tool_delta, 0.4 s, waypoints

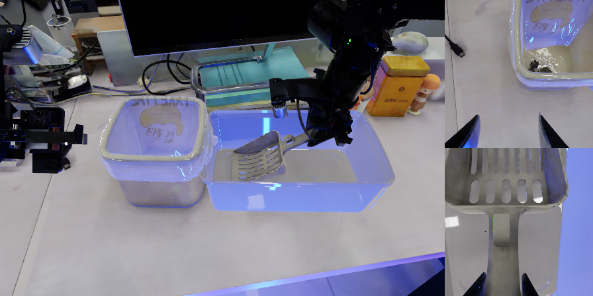R 149 355 376, -21 98 5, 4 -4 100, 21. L -211 234 241, 3 74 67, 100 0 -4, 45. Camera 473, -2 71 70, 100 2 0

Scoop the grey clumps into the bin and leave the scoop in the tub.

R472496553502498501479 L500500500500499499501
